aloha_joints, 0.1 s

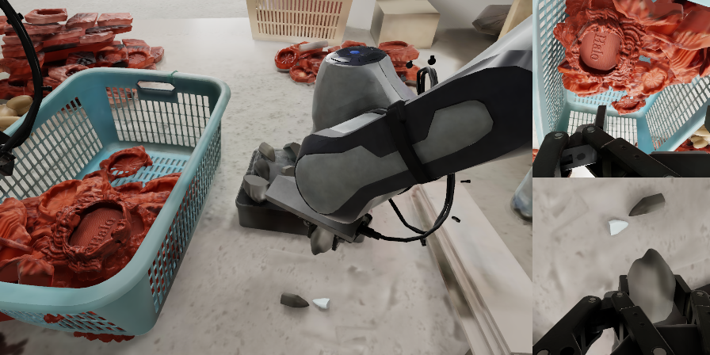R joints 34 -4 -6 -144 -3 141 66, 412 -90 155, 3 -1 -100, 61 79 1, 44. L joints 3 -63 8 -160 5 125 4, 344 366 390, 47 1 -88, -2 100 0, 88. Camera -4 36 672, 75 -4 -66, -5 -100 0
[0.048, -1.107, 0.132, -2.799, 0.084, 2.185, 0.073, 1.00, 0.587, -0.074, -0.105, -2.509, -0.045, 2.461, 1.155, 0.49]

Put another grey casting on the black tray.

[0.048, -1.107, 0.132, -2.799, 0.084, 2.185, 0.073, 1.00, 0.572, 0.067, -0.109, -2.334, 0.009, 2.406, 1.258, 0.04]
